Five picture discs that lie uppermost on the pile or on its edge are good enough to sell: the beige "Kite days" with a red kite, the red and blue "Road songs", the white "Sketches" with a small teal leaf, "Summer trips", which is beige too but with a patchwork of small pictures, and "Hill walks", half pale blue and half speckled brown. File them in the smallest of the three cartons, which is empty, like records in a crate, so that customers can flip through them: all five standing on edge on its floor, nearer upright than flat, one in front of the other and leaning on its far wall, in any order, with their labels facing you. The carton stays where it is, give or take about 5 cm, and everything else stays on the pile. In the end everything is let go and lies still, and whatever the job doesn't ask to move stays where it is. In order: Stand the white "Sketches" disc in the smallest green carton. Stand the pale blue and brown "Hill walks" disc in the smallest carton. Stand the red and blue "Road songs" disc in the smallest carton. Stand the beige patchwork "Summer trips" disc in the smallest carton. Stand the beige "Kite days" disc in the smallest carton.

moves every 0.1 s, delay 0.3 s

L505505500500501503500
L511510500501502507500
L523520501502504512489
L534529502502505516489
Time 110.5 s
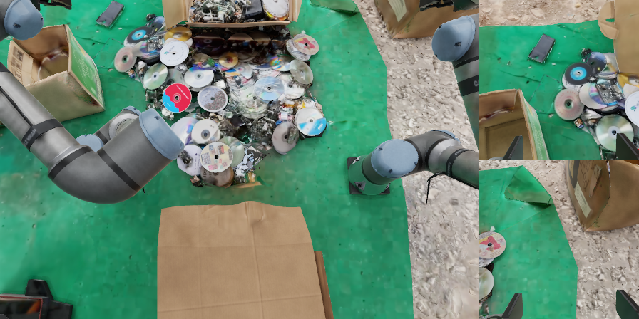C573 R633673417502588548600499497088 L366675419502587549600498500087

L549542504502506520478
L561551505503507523478
L570559507503508525478
L577564507503508526480
L581567508502508526479
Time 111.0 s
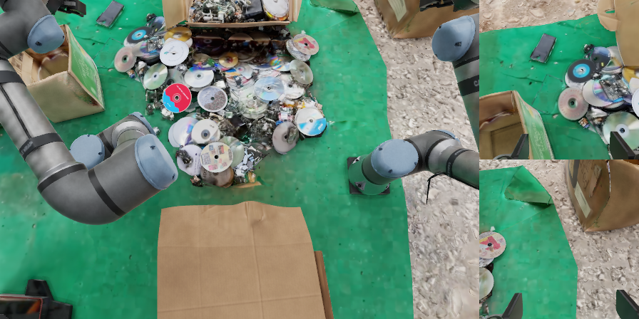C573 R633673417502588548600499497088 L374683420493587549599511496077

L584568507502507525481
L585569507501507525480
L586569506501507526481
L586569506501507527482
L586569506500508528483
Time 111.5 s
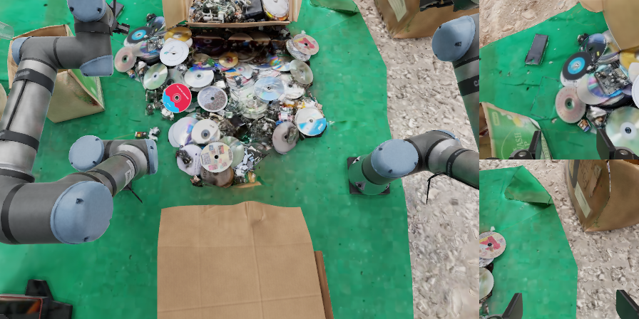C573 R633673417502588548600499497088 L396702423474582551592536488052

L585567506499508529486
L583565506499508530487
L577559506498507529491
L571554506498506528492
L561546505498505525500
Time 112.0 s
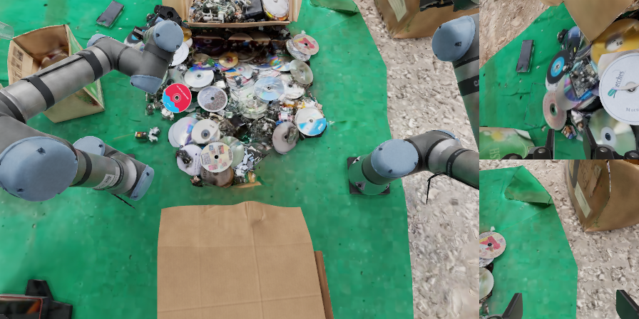C573 R633673417502588548600499497088 L421723426456573552578560481030

L553539504498505522500
L541530503498504518500
L532522503498503514500
L521514502499502509500
L513508501499501506500
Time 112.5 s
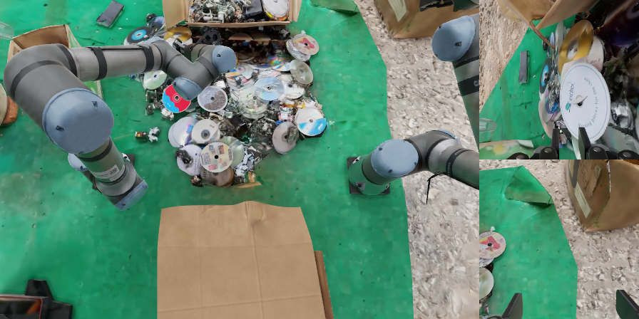C573 R633673417502588548600499497088 L441739428441560554557578475022

L507504501500501503500
L503502501
L502501501
hold
hold
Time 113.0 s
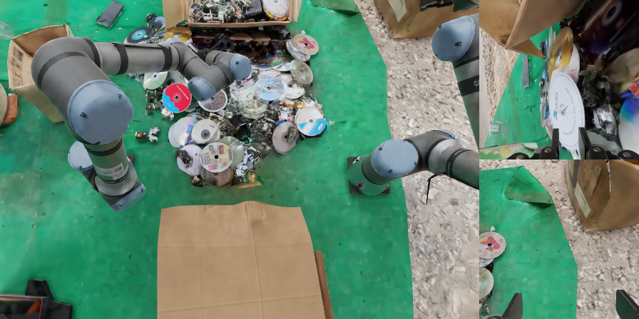C573 R633673417502588548600499497088 L447743428436555554548583473022

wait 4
L498507502499499500500
L496515504
L492520507499499501500
L489524510
L486523511
L485520512
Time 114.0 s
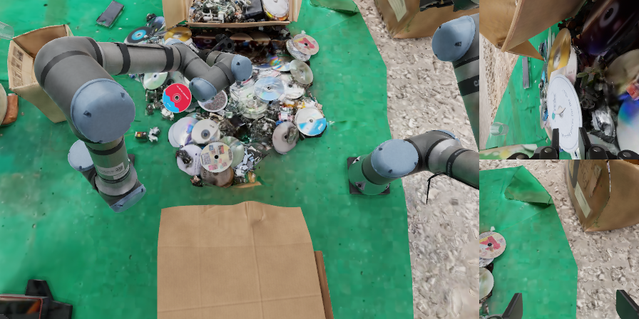C573 R633673417502588548600499497088 L448745429436555554548583473022

L484517513
L483515513
L484513512
L484512511
L488509508
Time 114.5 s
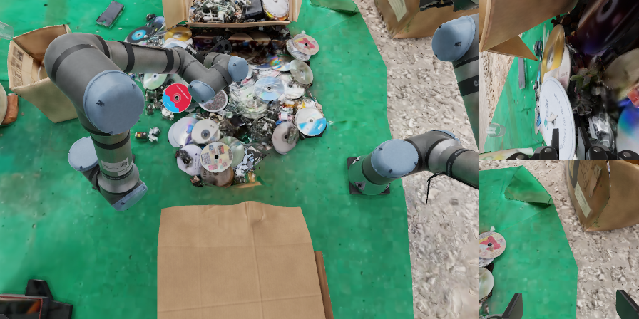C573 R633673417502588548600499497088 L444751433436554554548583473022

L491506506
L494503503499500500479
L495501502499500500479
L497501501499500500479
L497500500
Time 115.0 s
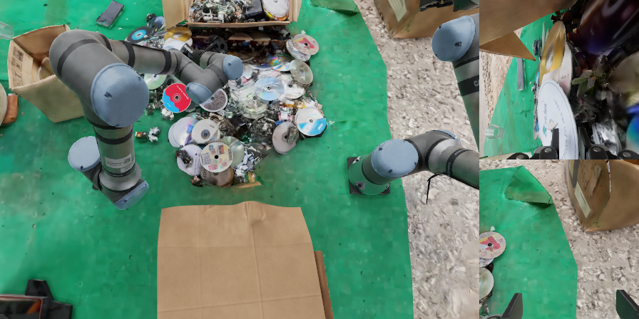C573 R633673417502588548600499497088 L440754436436554554548584472022

L498500500499500500490
L498501499500500500490
L499501499500500500490
hold
hold
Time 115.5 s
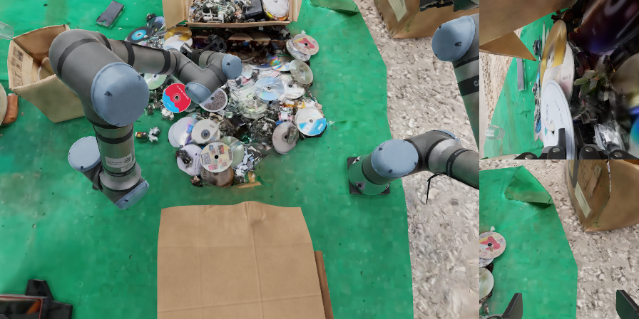C573 R633673417502588548600499497088 L440754436436555554547583472010

L499495499
L498490499
L496481501
L494475502
L489469501502497496492
L485465499504495493493
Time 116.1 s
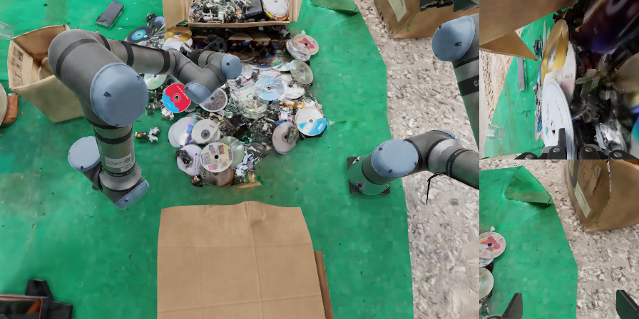C573 R633673417502588548600499497088 L439753436436555554547584472009

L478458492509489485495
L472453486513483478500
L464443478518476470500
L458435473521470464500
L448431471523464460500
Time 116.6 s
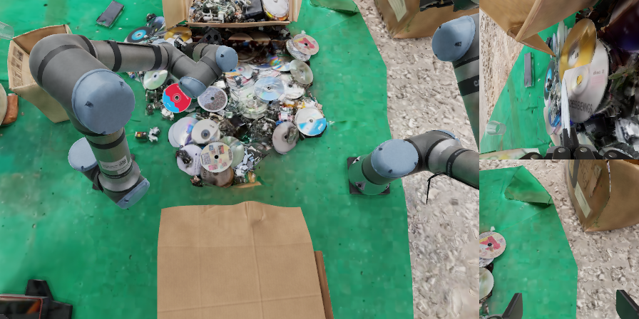C573 R633673417502588548600499497088 L436743436437557553553581477002

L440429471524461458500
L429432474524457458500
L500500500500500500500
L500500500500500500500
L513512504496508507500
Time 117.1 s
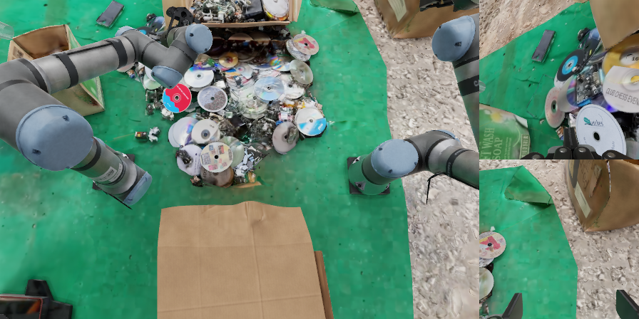C573 R633673417502588548600499497088 L422724428444568547581557515001

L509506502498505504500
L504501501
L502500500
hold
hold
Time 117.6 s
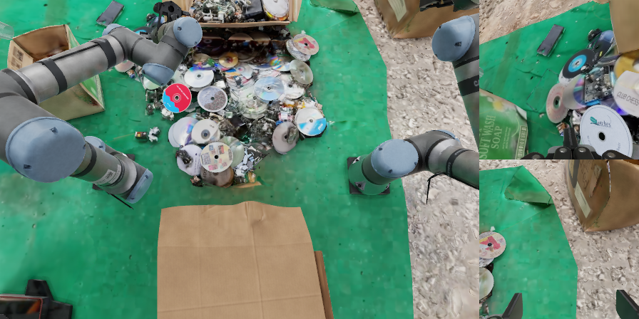C573 R633673417502588548600499497088 L420722428445569546583552520001

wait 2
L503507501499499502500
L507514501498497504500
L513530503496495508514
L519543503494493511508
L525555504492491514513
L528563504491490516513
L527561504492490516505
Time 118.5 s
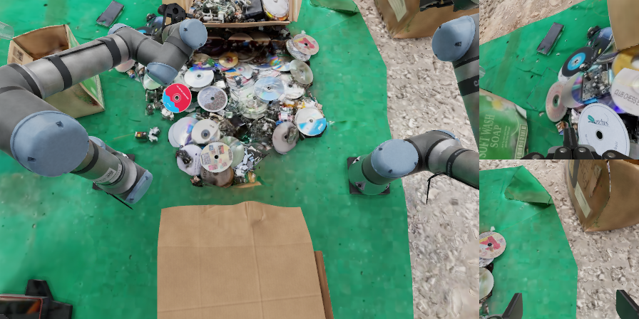C573 R633673417502588548600499497088 L422725428442568544581556520001

L525557504493491515508
L520546503494493513506
L516536502496494510506
L510524501497496507500
L506514501498498504500
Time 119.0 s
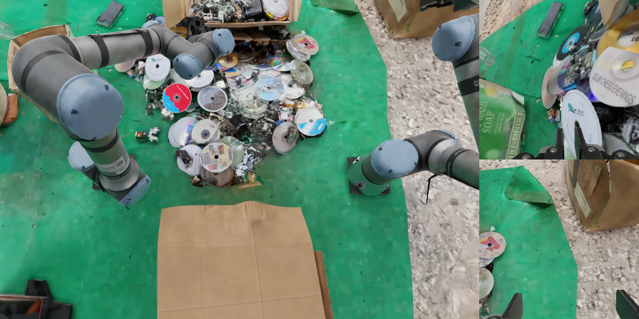C573 R633673417502588548600499497088 L429743429428562532569569522016

L503508500
L501504500
hold
hold
hold
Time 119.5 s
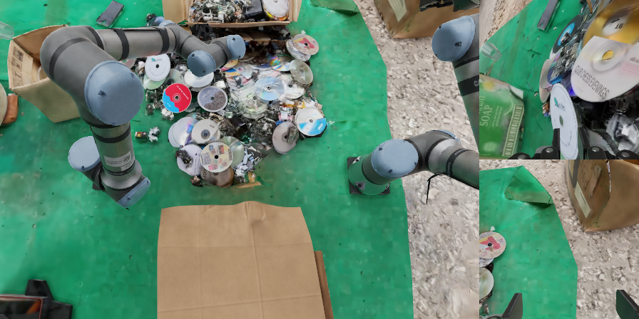C573 R633673417502588548600499497088 L432750430423557528563574522020

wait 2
L497505502
L494511503
L490516505
L486518506
L484517506
L482516506
L482514506
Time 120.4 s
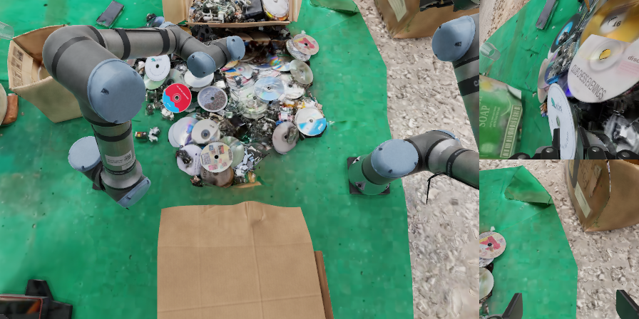C573 R633673417502588548600499497088 L432752430423557528563574522020

L481514506
L482512506
L483511505
L487508504
L491506503
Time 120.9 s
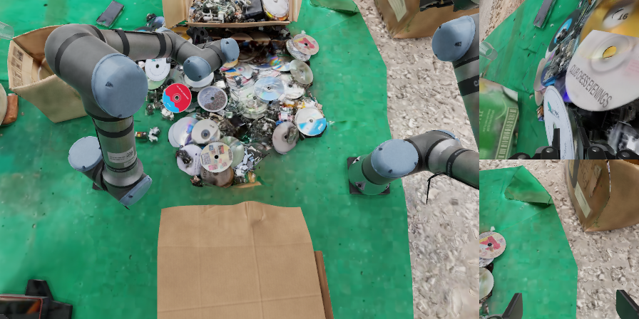C573 R633673417502588548600499497088 L427757432423557528563574522020

L494503501500500500481
L496501500500500500481
L497500500500500500481
L498500500
L498500500500500500492
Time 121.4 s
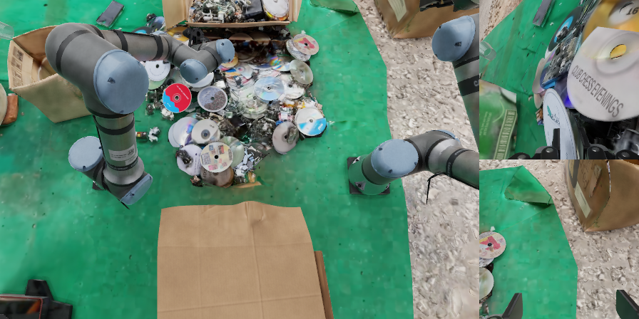C573 R633673417502588548600499497088 L423759433423557528563574522020

L499500500500500500492
L496495498500500500492
L493490497
L489483494
L485477492
L481470491502498498493
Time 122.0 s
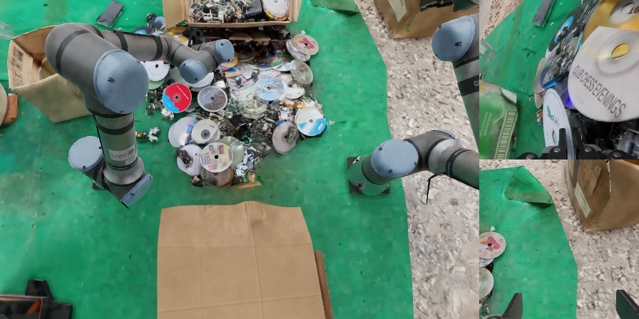C573 R633673417502588548600499497088 L423759433423557528563575522009

L477465490504496496494
L470453487508493493500
L463444484511490491500
L455431481514487488500
L449422479516485486500
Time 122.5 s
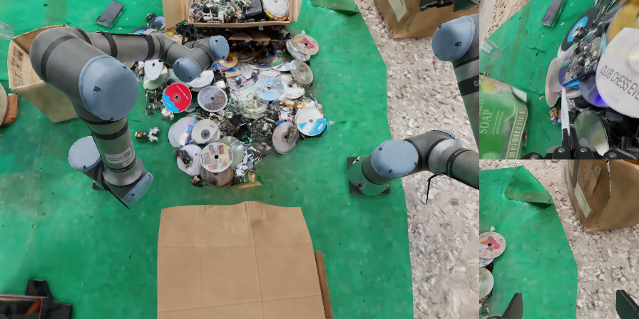C573 R633673417502588548600499497088 L418752431423558528564573524003

L443416478518482484498
L438413478520479483498
L434414480522476481498
L430415482524473479498
L426418486526468477498
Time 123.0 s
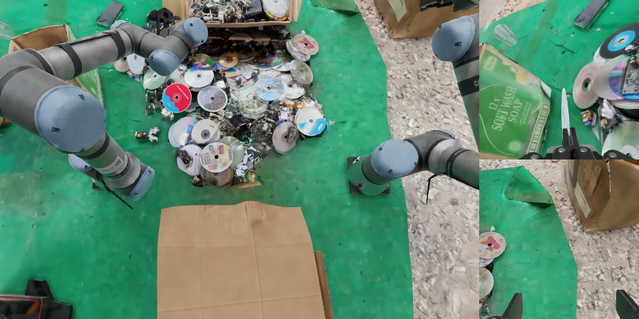C573 R633673417502588548600499497088 L405731426427563526568560542003

L422420490528465475498
L416427493529461474498
L411434495530458473498
L405446497530455473498
L400456497529454473498
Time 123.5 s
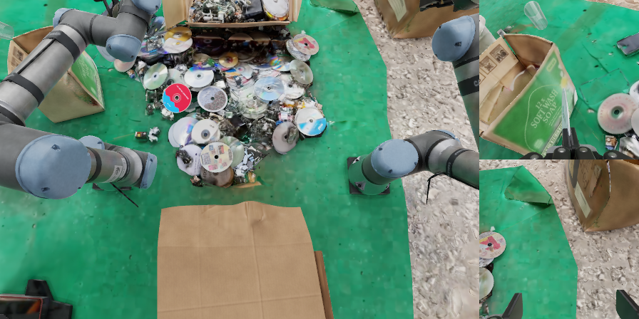C573 R633673417502588548600499497088 L384706421435572523560531574003

L397468498526454475498
L396477498524455476498
L403486498521458479498
L409492498518461481498
L422497498515467484498
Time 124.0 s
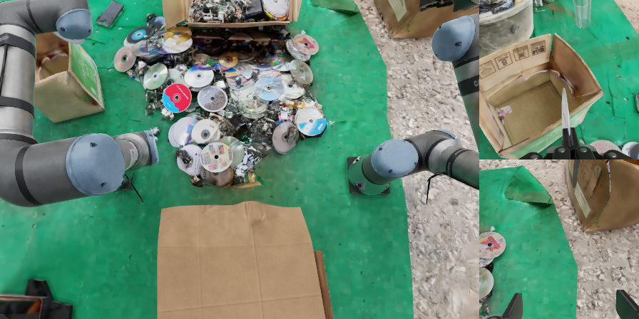C573 R633673417502588548600499497088 L355691420447583518522493597003

L433500498512472487498
L448501498509479490498
L460502498506484492498
L474501499504489495498
L484501499502494497498
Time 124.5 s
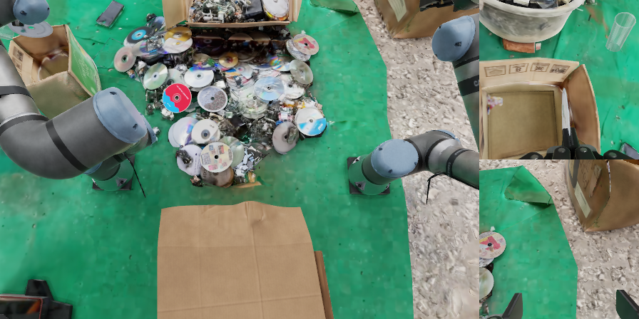C573 R633673417502588548600499497088 L329688420457589515481475595003

L491500499501496499498
L496500499
L498500500
hold
hold
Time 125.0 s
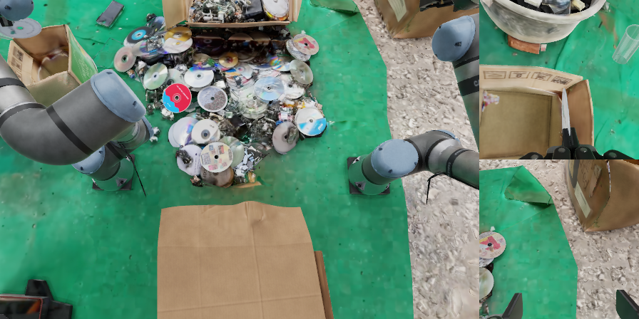C573 R633673417502588548600499497088 L321689419460591514469472591003

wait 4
L500508500
L500517500
L500536501
L500553501500501499498
L499574501
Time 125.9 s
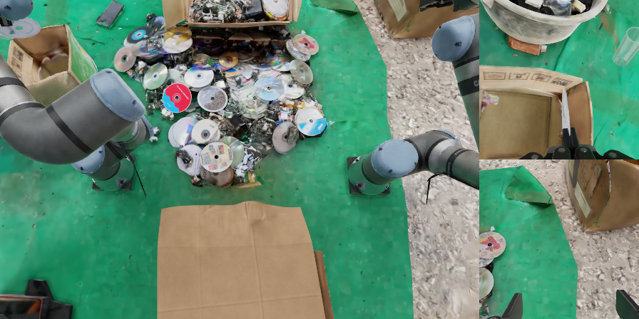C573 R633673417502588548600499497088 L321689419460590514468472590003

L499590502500500498498
L499601502
L499607502
L499604501500500498498
L500598501
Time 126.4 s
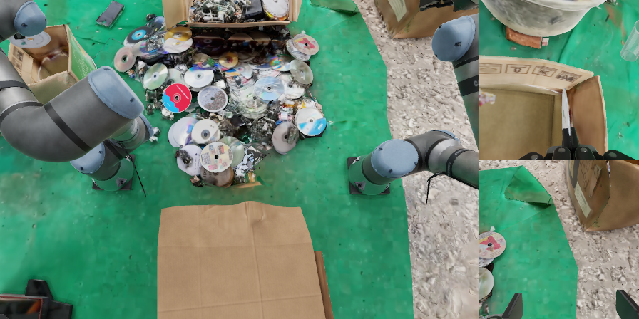C573 R633673417502588548600499497088 L320706420460591515469472591003

L500585500
L500574500
L500559500
L500547500
L500538501
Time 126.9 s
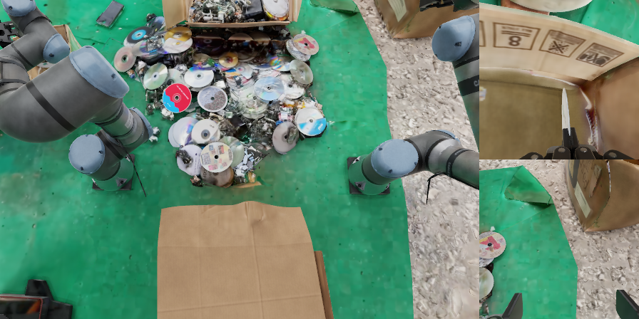C573 R633673417502588548600499497088 L319735421462591515468472591003

L500532501
L500527501
L501524501
L501518501
L501513501
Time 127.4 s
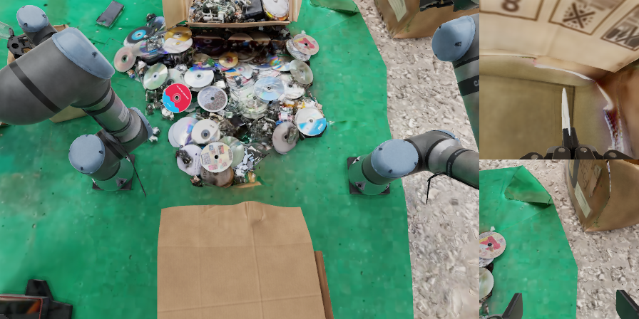C573 R633673417502588548600499497088 L319749421462591515468472591003

L501509500500500499514
L501506500500500499510
L499503506503500500510
L497499512505500501510
L494497519508500502500
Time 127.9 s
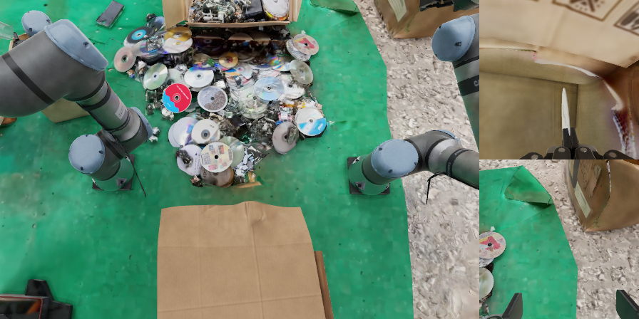C573 R633673417502588548600499497088 L319754422462591515468472591003

L492495524510500503500
L492494525510500503500
L492494525510500503500
L494495519507500502500
L497497513505500501500
